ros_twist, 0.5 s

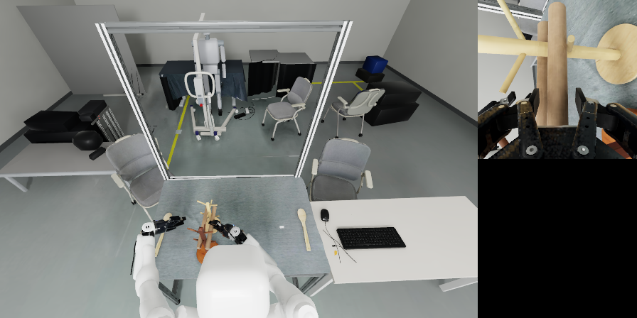R 478 104 166, 53 73 -42, -15 -41 -90, 49. L 509 282 178, 42 -81 -40, -4 43 -90, 49. Camera -75 -26 1278, 70 -4 -71, -6 -100 0

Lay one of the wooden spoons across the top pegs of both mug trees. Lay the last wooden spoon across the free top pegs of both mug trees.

right_twist: {linear: {x: -0.034, y: -0.188, z: 0.024}, angular: {x: -0.26, y: -0.03, z: -0.01}}
right_gripper: {position: 0.064}
left_twist: {linear: {x: -0.005, y: 0.055, z: -0.034}, angular: {x: 0.37, y: -0.11, z: 0.00}}
left_gripper: {position: 0.064}
